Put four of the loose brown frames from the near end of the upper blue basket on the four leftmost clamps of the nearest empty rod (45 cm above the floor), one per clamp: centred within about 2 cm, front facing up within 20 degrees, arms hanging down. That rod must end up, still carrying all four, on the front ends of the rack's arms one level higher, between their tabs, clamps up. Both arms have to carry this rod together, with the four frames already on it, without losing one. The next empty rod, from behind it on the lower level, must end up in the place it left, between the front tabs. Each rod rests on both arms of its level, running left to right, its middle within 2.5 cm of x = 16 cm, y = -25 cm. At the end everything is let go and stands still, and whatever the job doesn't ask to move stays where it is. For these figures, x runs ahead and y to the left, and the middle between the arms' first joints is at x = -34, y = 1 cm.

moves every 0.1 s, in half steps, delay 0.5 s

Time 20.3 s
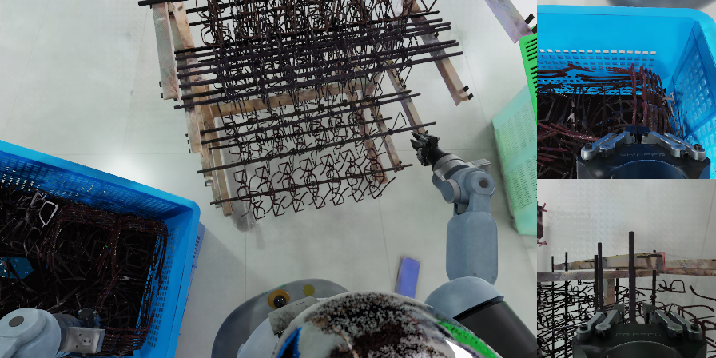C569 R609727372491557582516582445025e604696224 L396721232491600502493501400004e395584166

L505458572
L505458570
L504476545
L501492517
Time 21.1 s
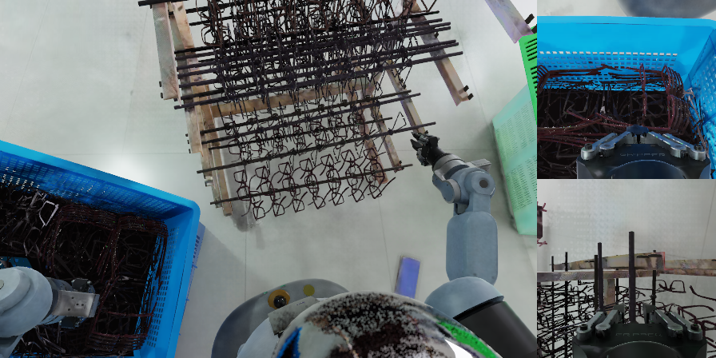C569 R609727372491557582516582445025e604696224 L397706249491600502492502400000e391593167

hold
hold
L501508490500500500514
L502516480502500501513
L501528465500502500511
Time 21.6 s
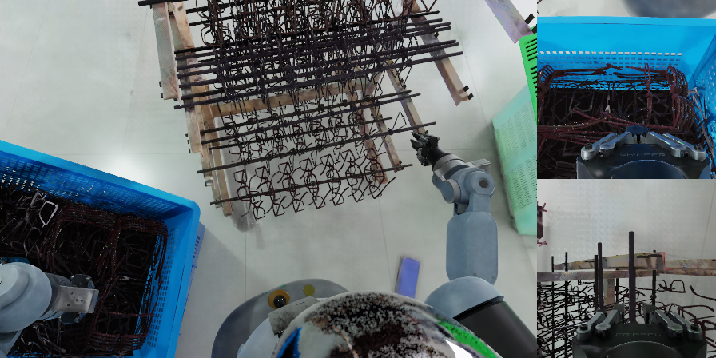C569 R609727372491557582516582445025e604696224 L397706249491600502493501400000e391593167

L502536457
L499534466
L498526477
L497516487
L498510491
L499504498
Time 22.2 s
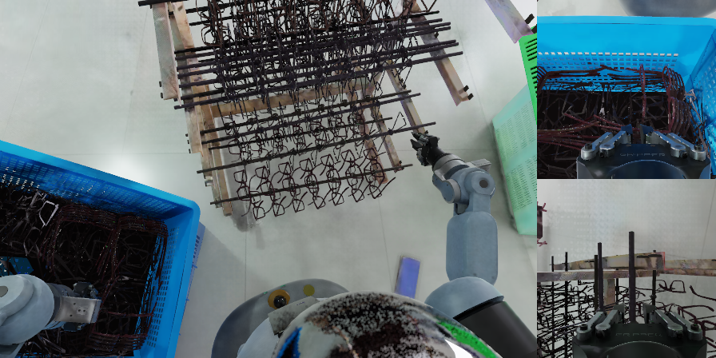C569 R609727372491557582516582445025e604696224 L398712243491600503492502400013e392590167

hold
hold
hold
L500510500
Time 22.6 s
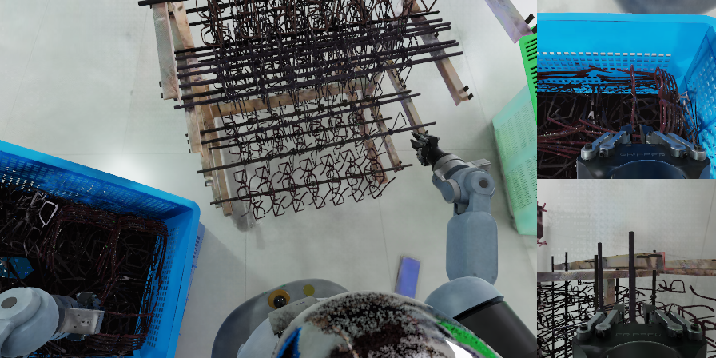C569 R609727372491557582516582445025e604696224 L397715240492600502492502400013e393588167

L500516500501500502500
L500520500
L502518499
L502512501
L499510502
L499512502
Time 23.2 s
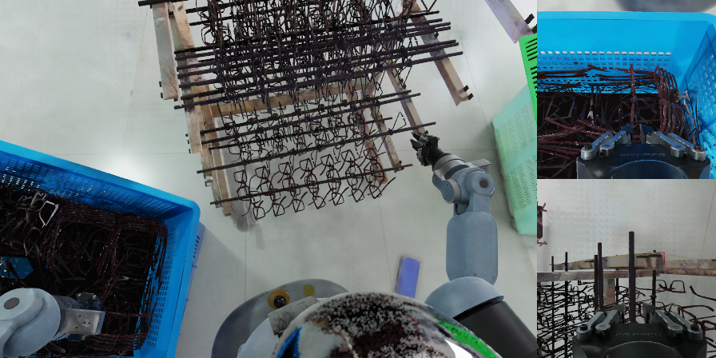C569 R609727372491557582516582445025e604696224 L397717240490599503492502400013e392589167

L499508502
L498508501
L497512503
L499510504
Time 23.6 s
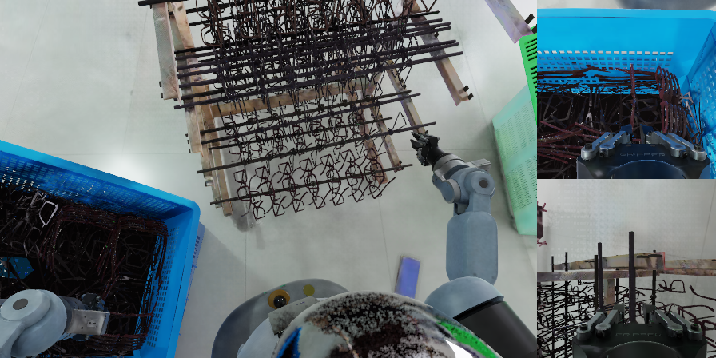C569 R609727372491557582516582445025e604696224 L397720240490599503492502400013e391591168

hold
hold
hold
hold
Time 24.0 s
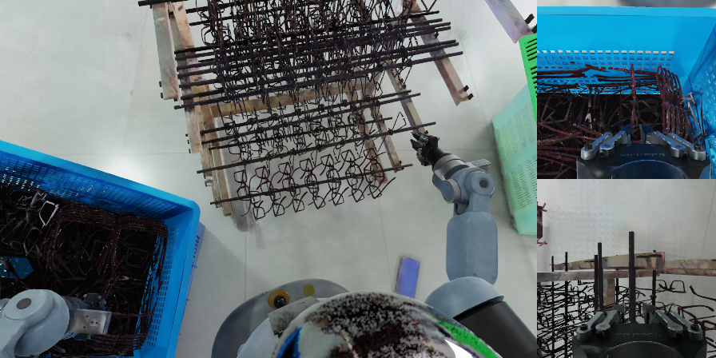C569 R609727372491557582516582445025e604696224 L397722241490599503492502400013e390593168

L498498499500500500487
L500500500500500500487
L500500500500500500494
hold
hold
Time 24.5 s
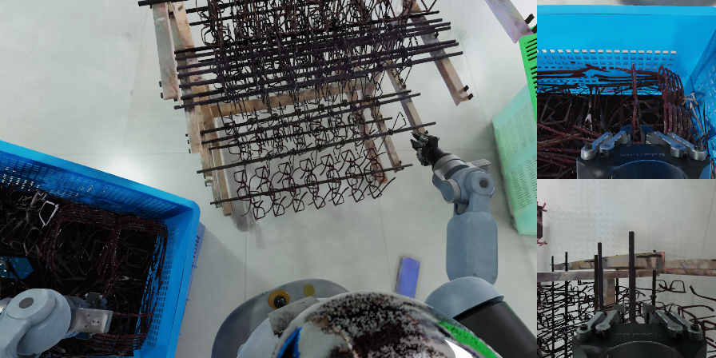C569 R609727372491557582516582445025e604696224 L397723241490599503492502400013e390594168

hold
hold
hold
L499486502
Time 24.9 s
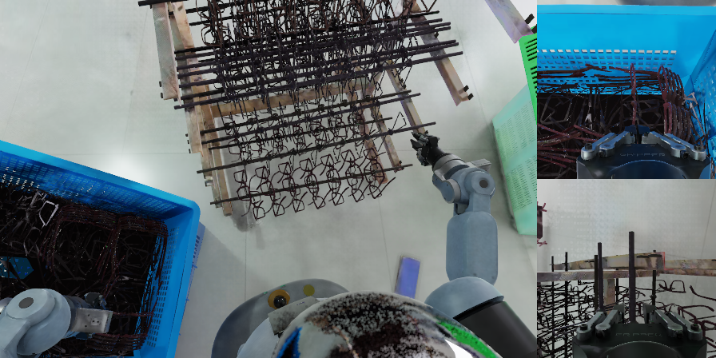C569 R609727372491557582516582445025e604696224 L397723241490599503492502400004e390594168

L499472504
L499460510
L502454515
L503440528
L502430536
L501456527
L499486512
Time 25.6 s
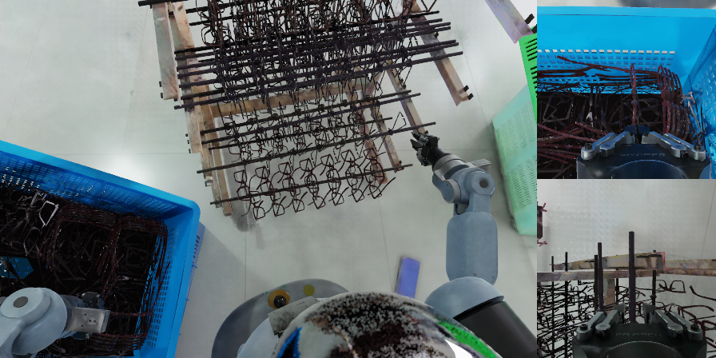C569 R609727372491557582516582445025e604696224 L397718241491600503492502400004e391592168

hold
hold
L525490507503498490497
L548480515508496479497
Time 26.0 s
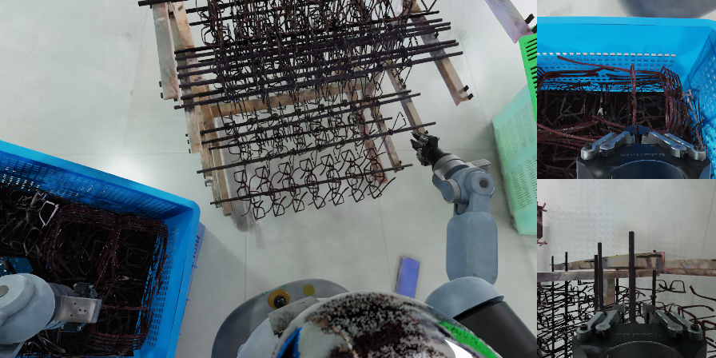C569 R609727372491557582516582445025e604696224 L397707246490599503492502400004e392591166

L569470528512494470497
L588464533513490462497
L602466545514488456497
L610468553515486452497
L613470556514484450497
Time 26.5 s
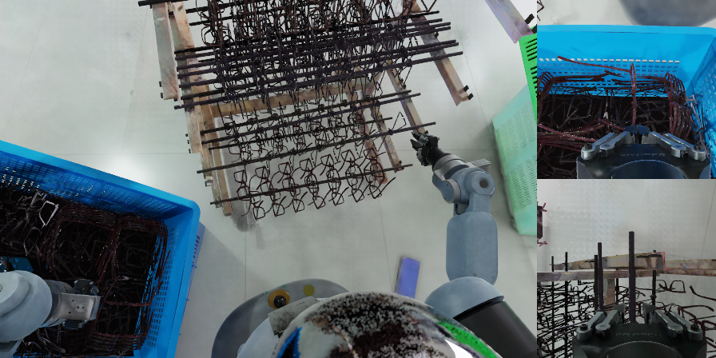C569 R609727372491557582516582445025e604696224 L403705248498600505494505400004e393591165

L611468556513484452497
L609468557511482451498
L609466557510482451498
L603466556508480450497
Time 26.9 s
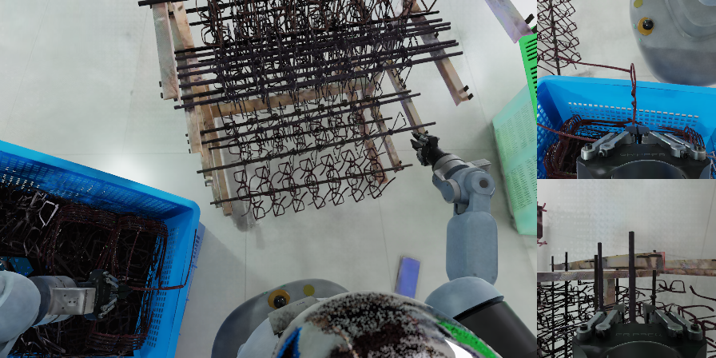C569 R609727372491557582516582445025e604696224 L426698257530594516506515401004e393593163

L598464556508480450497
L595464553504480449498
L593464553501478451497
L586466555499478450497
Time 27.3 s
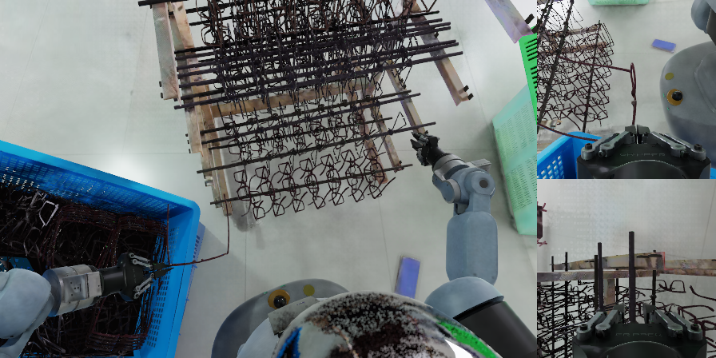C569 R609727372491557582516582445025e604696224 L450691270559575530526518405004e389603165

L583464552497480449497
L574466554495478451497
L570466553491478452497
L568470548489480451497
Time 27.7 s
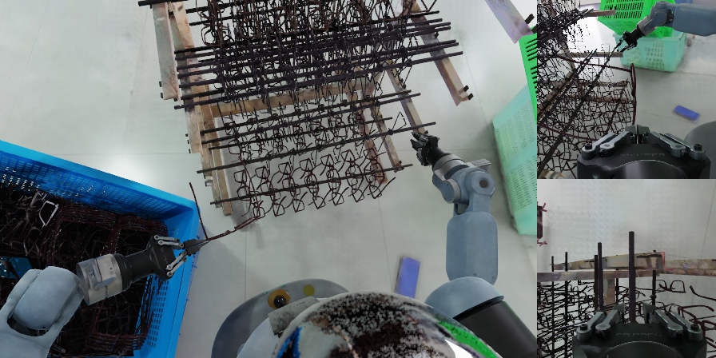C569 R609727372491557582516582445025e604696224 L470682283575548545547508412004e386616169

L563472549487480451497
L559476548482480451497
L558480545480480451497
L557486543478484452497
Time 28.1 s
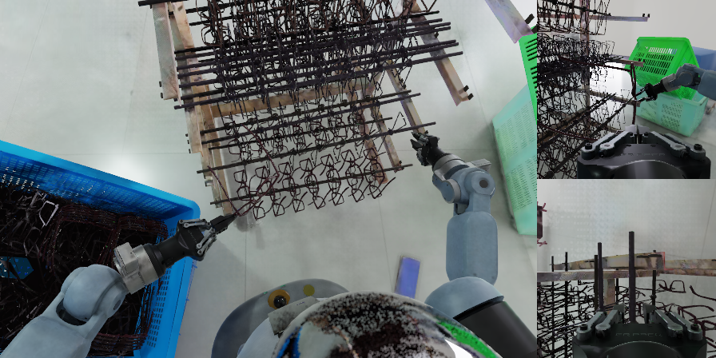C569 R609727372491557582516582445025e604696224 L486673295579521557560485421004e386635175

L557492541476486454497
L555500540471486457497
L556506536469488456497
L560510531468492458497
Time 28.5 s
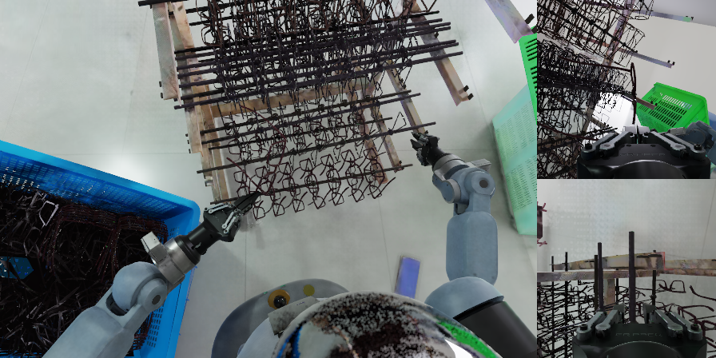C569 R609727372491557582516582445025e604696224 L497667307573501568561455435004e392657181

L560516529466494457497
L563522526464498459497
L566528523461500462497
L569532519460504464497
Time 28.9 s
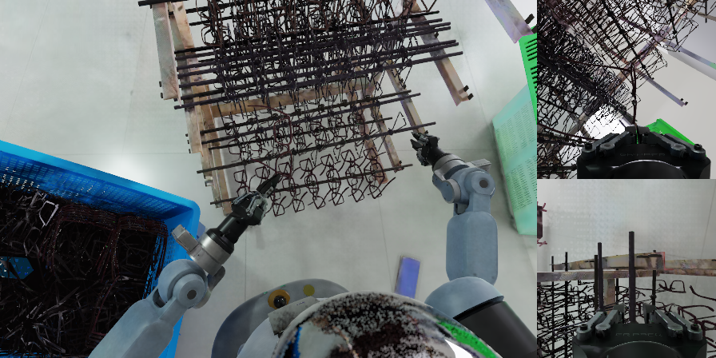C569 R609727372491557582516582445025e604696224 L508666316564493576547425454004e403676187

L573534514460508464497
L563546520464510471497
L553552525469510477497
L523560546482504489497
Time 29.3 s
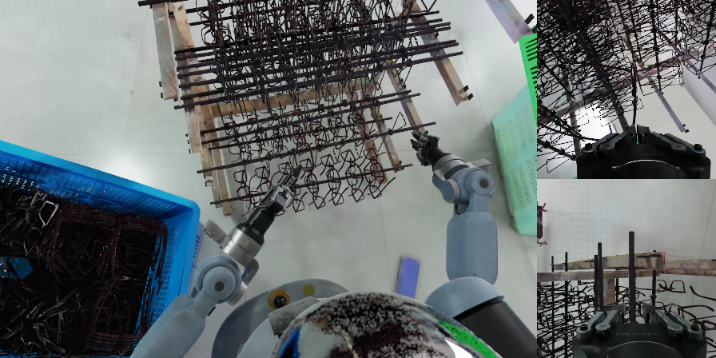C569 R609727372491557582516582445025e604696224 L520670323560496580522405479004e418690192

L498562560
L483566568
L481562569
L483562568
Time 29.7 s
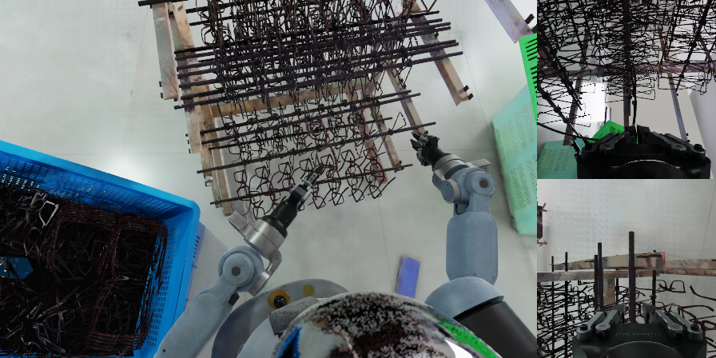C569 R609727372491557582516582445025e604696224 L534678327565502576498400505004e430698198

L488566565
L508560552
L526550540
L539532523
